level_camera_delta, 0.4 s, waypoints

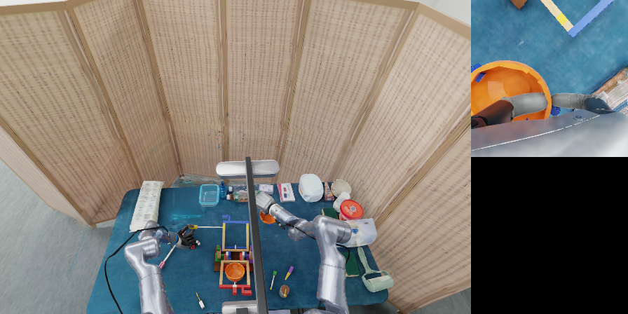R 137 1051 642, 1 100 4, -72 -2 69, 3, tips -8 104 107, -23 118 131, -28 81 85, -45 83 78, -63 85 73. L -216 1159 606, 50 6 86, 2 100 -8, 14, tips -6 95 115, 14 114 144, 16 84 79, 34 90 74, 51 88 66. Camera 1247, 0 72 69, 100 0 0

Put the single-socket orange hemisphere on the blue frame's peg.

R432465473517505503497t500500500 L500500500500500500486t500500500i500500500
